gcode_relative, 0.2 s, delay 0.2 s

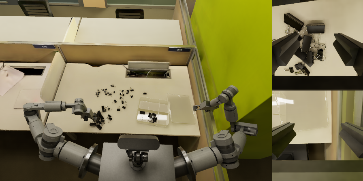R 402 -478 272, 24 3 -97, -4 -100 -4, 74. L 358 410 96, 1 0 -100, 11 99 0, 60. Camera -178 8 1437, 54 1 -84, 4 -100 1

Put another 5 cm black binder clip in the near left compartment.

T2 G91 G1 X-1.9 Y-2.2 Z-23.2 A0.5 B0.5 C0.6 S59.0
